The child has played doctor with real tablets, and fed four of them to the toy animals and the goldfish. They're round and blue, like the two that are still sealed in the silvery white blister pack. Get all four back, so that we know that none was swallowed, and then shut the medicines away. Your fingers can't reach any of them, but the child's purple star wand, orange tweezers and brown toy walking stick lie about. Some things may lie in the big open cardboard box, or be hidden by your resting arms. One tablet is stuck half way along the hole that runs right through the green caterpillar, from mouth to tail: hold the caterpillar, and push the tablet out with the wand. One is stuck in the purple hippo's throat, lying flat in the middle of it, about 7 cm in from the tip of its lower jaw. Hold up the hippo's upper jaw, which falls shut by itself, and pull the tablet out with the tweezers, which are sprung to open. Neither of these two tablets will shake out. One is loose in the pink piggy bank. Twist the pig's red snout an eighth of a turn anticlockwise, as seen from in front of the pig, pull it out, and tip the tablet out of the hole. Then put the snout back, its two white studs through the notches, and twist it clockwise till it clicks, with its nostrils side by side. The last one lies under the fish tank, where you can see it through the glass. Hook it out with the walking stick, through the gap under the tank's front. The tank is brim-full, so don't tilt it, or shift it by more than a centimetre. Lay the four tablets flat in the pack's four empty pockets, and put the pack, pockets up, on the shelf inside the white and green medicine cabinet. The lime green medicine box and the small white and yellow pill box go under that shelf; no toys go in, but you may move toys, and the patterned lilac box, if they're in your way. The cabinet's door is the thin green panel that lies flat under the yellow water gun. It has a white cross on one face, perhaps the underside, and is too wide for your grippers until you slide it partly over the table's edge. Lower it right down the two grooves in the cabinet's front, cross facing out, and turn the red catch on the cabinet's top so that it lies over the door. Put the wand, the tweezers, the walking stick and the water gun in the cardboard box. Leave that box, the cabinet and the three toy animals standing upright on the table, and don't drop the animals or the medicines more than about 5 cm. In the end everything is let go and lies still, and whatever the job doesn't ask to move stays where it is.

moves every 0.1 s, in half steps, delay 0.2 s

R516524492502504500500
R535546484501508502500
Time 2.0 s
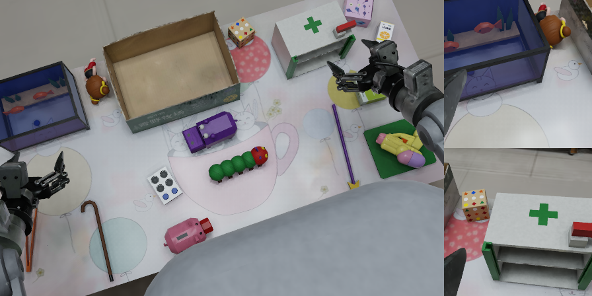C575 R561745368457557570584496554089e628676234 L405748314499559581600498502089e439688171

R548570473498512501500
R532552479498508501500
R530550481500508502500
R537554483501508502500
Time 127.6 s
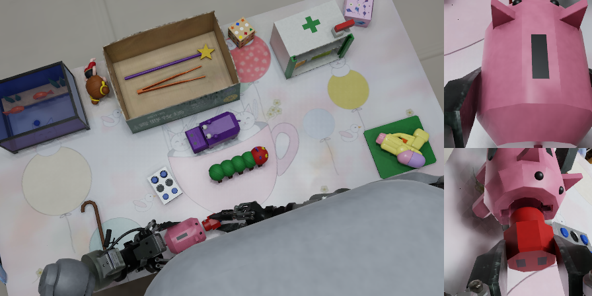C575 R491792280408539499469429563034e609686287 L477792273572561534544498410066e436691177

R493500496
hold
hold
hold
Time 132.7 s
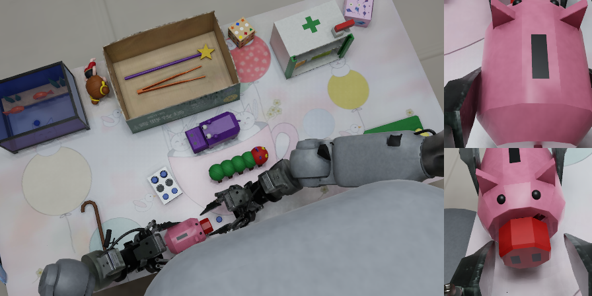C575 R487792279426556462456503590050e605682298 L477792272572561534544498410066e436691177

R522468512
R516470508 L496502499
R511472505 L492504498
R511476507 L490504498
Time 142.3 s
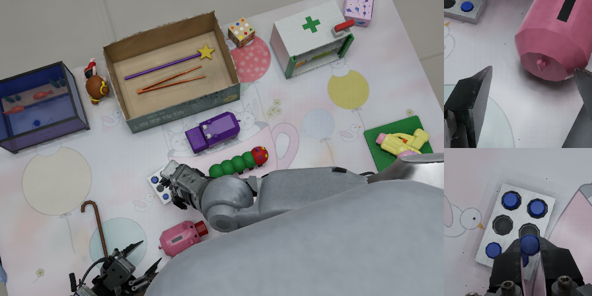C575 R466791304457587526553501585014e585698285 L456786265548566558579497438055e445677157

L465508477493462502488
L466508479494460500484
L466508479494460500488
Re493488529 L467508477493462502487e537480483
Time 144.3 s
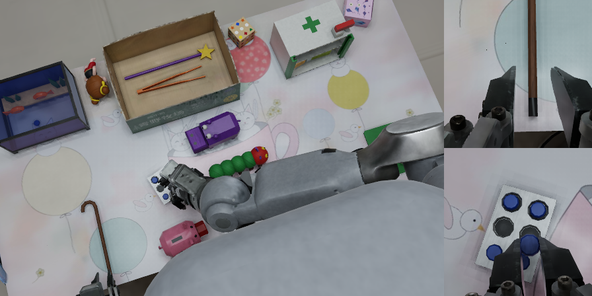C575 R466791304457587526553501585014e581692299 L430792252482574565596500527025e465668147

L507502498
L505502497
L505500497
L505500497
L505500497
L505502495
L505502495
L505502497
L505502497
L505502497
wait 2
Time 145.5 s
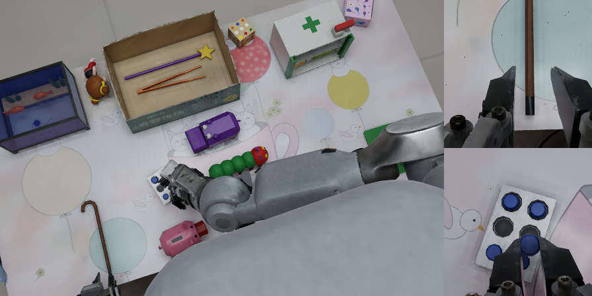C575 R466791304457587526553501585014e581692299 L431792252483574564596499527025e463667147

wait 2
R495526505
R487552511
R485554509
R488540505
R492520500500500500514
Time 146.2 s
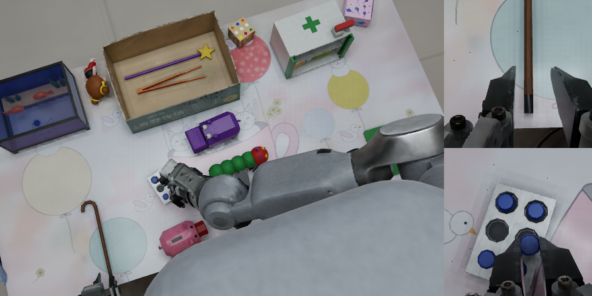C575 R464798306458587526553501585014e578693298 L431792252483574564596499527025e464667147

R497506495500500500509
R496500493500498500507
R496500493
R496498493
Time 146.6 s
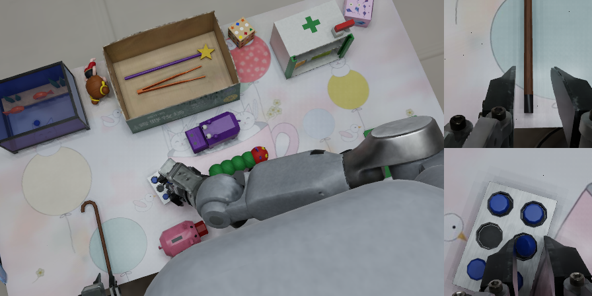C575 R464801307458587526554500584022e576694298 L431792252483575564596499527025e464667147

R495498495
R495498495
R500472492
R505444489
R505428489
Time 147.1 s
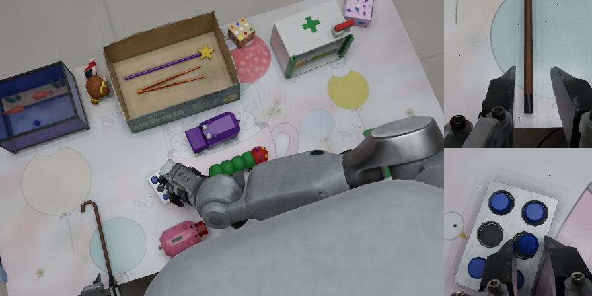C575 R464801306458587526553500585022e577694298 L431792252483575564596499527025e464667147

R504424493
R499452496
R494478499
R496494499
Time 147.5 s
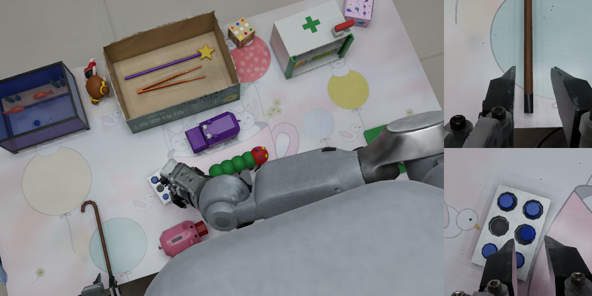C575 R466788305458587526553500585022e582692299 L431792252483575564596499527025e464667147

R498496500
R496496499
R496496499
R496496499
R496496499
R496496499
R496496499
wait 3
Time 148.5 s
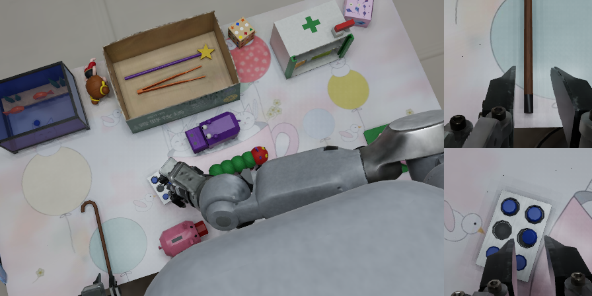C575 R466787305458587526553500585022e581691300 L431792252483575564596499527025e464667147

hold
R500506500496494493500
R498510501492486484500
R491510510491482479500
R490508516491482479500e439464563
R492510515491482479500e434456568
R495510521495480478500
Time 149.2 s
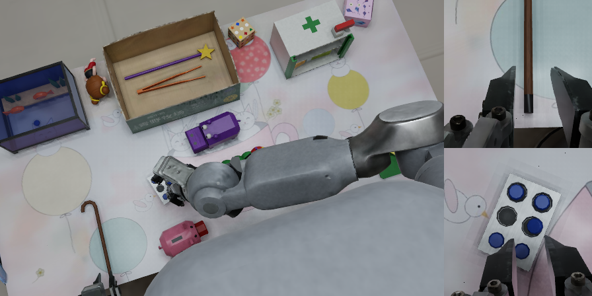C575 R466790303468594513544502590022e575688306 L431792252483575564596499527025e464667147

R497508514499488487500
R498504510
R506506501
R503504503
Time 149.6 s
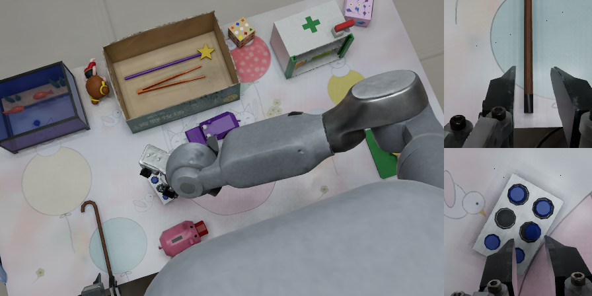C575 R464791305475596509535501594022e566683313 L431792252483575564596499527025e464667147

R503504503
R503502503
hold
hold
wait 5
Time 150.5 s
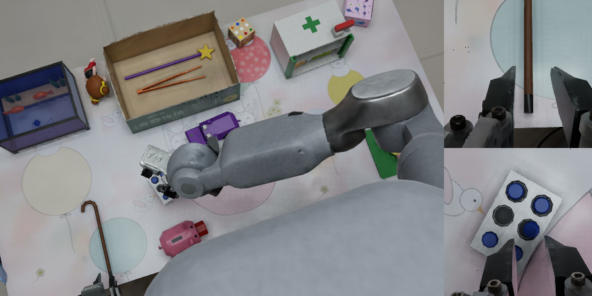C575 R465791305475597509535500594022e566684313 L431792252483575564596499527025e464667147

R496528501
R493556502
R496558499
R499544496499502498500e462488511
R497522495498502500493e471484517
R499506506502498499493
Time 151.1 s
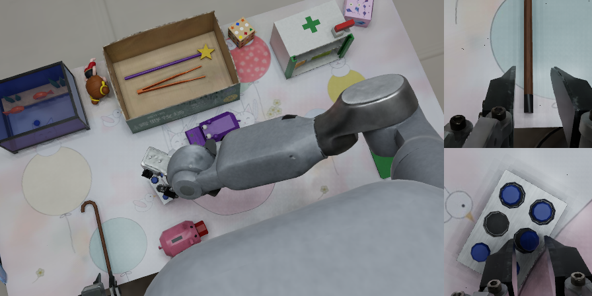C575 R464801305475597508537502593022e562684312 L431792252483575564596499527025e464667147

R499500504500498500495
hold
hold
hold
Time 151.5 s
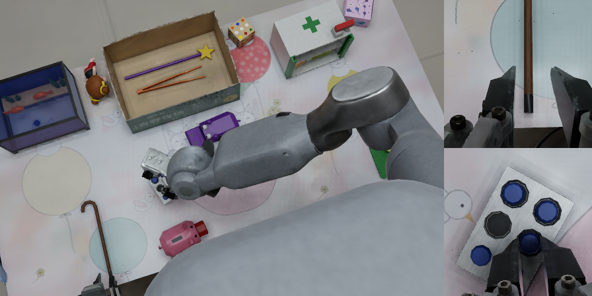C575 R463801306475597508535501593016e560682314 L431792252483575564596499527025e464667147

hold
R500500498500500500508
R500500498500500500508
R500500498500500500506
hold
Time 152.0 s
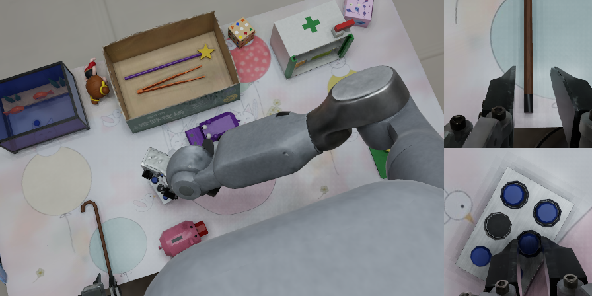C575 R463801306475597508535501594022e560682314 L431792252483575564596499527025e464667147

hold
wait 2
R502474499
R507446498
R500426498
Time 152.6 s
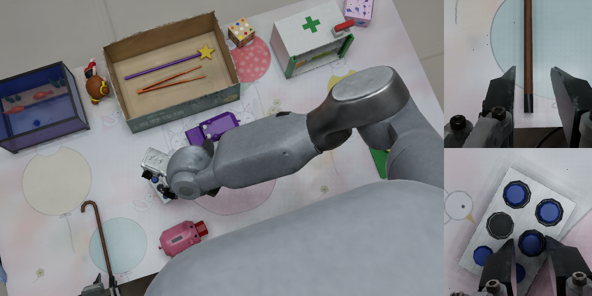C575 R465800305476597509535500594023e561681315 L431792252483575564596499527025e464667147

R496422501e508456541
R494450500e496464532
R495478505
hold
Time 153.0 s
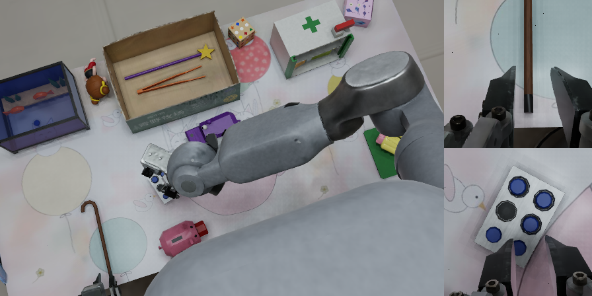C575 R465788305475597508536501593023e563678319 L431792252483575564596499527025e464667147

hold
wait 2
L499498504488500497500
L498496508477500492500
L494484525477500492500
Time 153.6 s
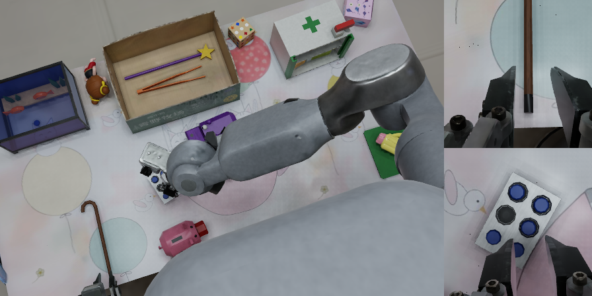C575 R465788305475597508535501594023e563676320 L431793250483578560596499527025e463668147

L488482530479502495500e458516512
L490484524488502497500e465510508
L495488519
L500498506
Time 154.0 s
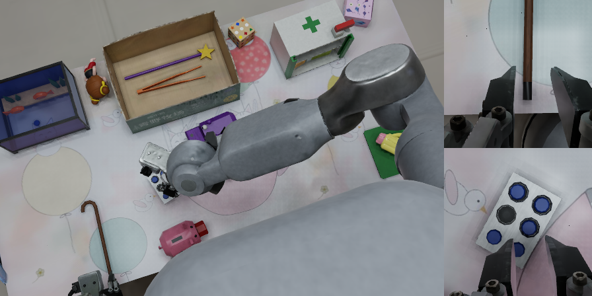C575 R465788305475597508535501594023e563676320 L430791253488587548596499527025e459669148

L499498506
L499498506
L499498506
L499498504
L499498504
L499498504
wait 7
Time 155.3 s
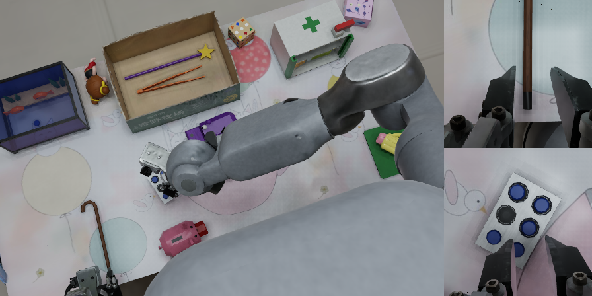C575 R465788305475597508535501594023e563676320 L430791254488587548596499527025e458669148

hold
L501500494
L503500488
L504502483
L503502480
L503502480
L500502482
L499502487e489490495
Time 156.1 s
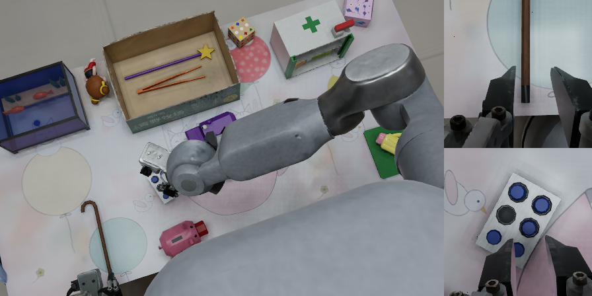C575 R465788305475597508535501594023e563676320 L431791252488587548596498527025e457668148

L498502493e488494497
L500502494
L501502494
L501502494
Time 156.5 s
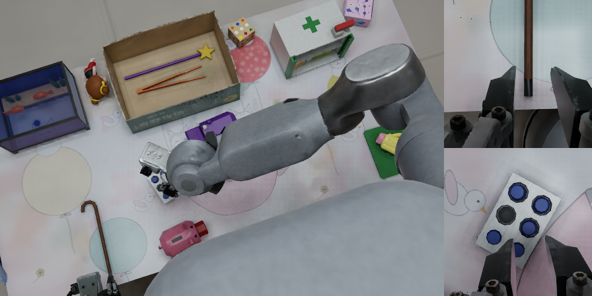C575 R465788305475597508535501594023e563676320 L431791251488587548596499527025e456667147

L501502494
L500502494
L499502496
hold
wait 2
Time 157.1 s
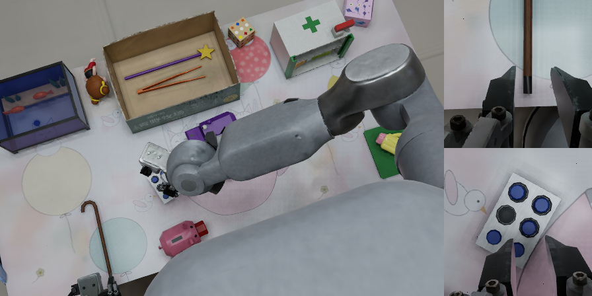C575 R465788305475597508535501594023e563676320 L431791250488587548596499527025e456667147

L499500506
L495500511
L494500515
L496498517
L496500517
L497500514
L498498510
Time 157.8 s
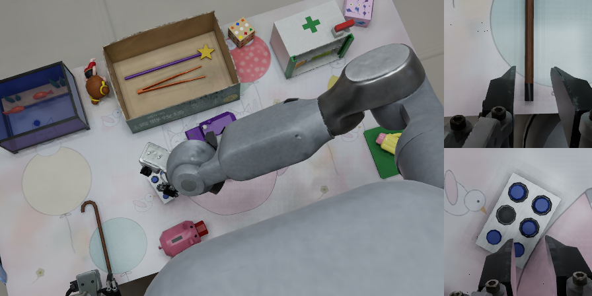C575 R465788305475597508535501594023e563676320 L430791252488587548596499527025e456668148

hold
hold
hold
hold
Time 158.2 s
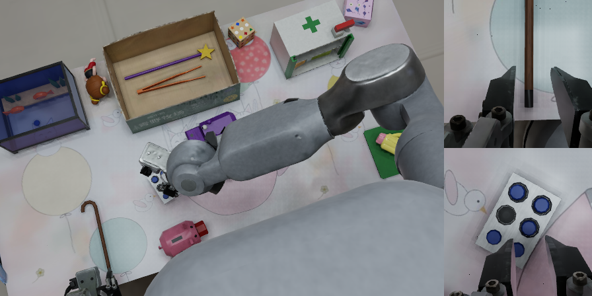C575 R465788305475597508535501594023e563676320 L430791253488587548596499527025e456669149

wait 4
L498524508
L496546516
L496558517
L499554514
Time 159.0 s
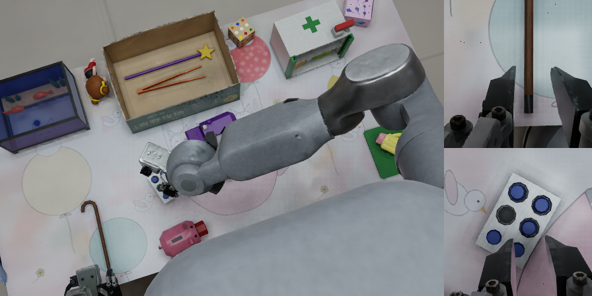C575 R465788305475597508535501594023e563676320 L429795255488587548596499527025e455672151

L500538508
L501526504
L501520504
L501514504502500500484
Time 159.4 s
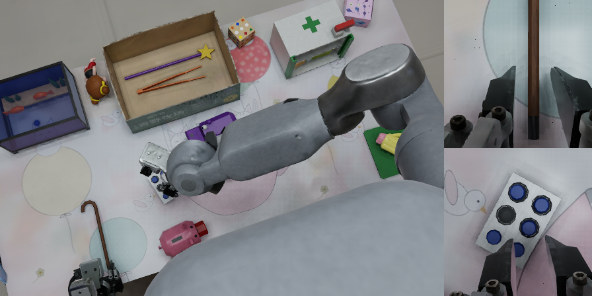C575 R465788305475597508535501594023e563676320 L429803257488587548596499527025e454677155

L501508502502500500484
L504506499500500500479e489500501
L504504501500500500487e489500501
L500502500500500500493
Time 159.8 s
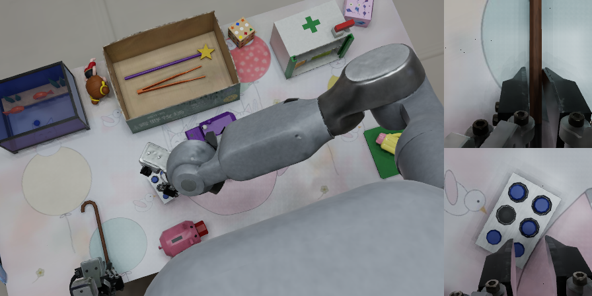C575 R465788305475597508535501594023e563676320 L429804258487587549596499527007e454678156

L500500498500500500494
L500500498500500500493
L500476498
L499452498
L496462499
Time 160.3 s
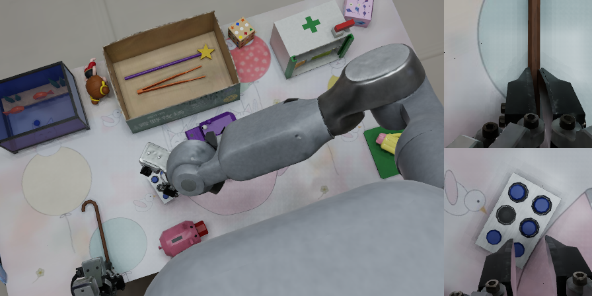C575 R465788305475597508535501594023e563676320 L429803258488587548596499527007e453678156

L496484499
L499498496
L500500494
L499500496
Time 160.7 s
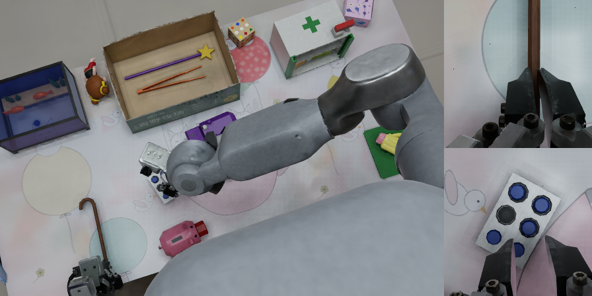C575 R465788305475597508535501594023e563676320 L429798259488586549596499526007e453676154

L497502495
L499502496
L499500498
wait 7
L485504525
L472506553500496500493
L465502565
L467502566
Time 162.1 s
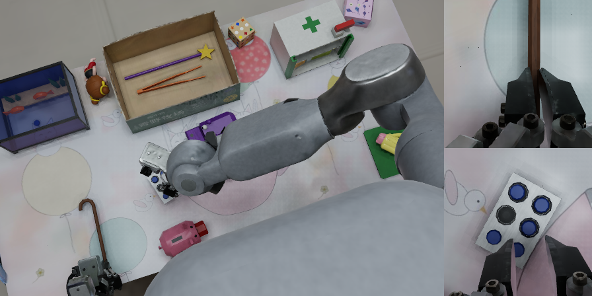C575 R465788305475597508535501594023e563676320 L428799260488587548596499527007e452677155

L466506564500496500493
L467504564
L469504564
L470506563500496500493
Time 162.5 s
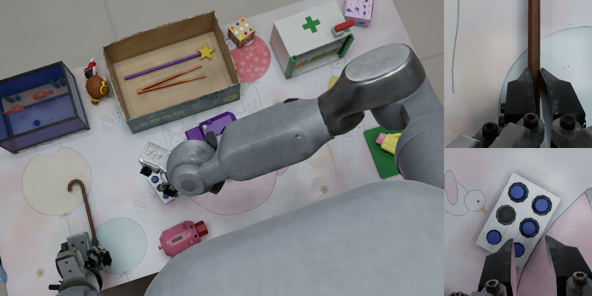C575 R465788305475597508535501594023e563676320 L420800274486587548595499530007e450685164

L472506561
L486504540e472514528
L490504531e470508521
L487504528
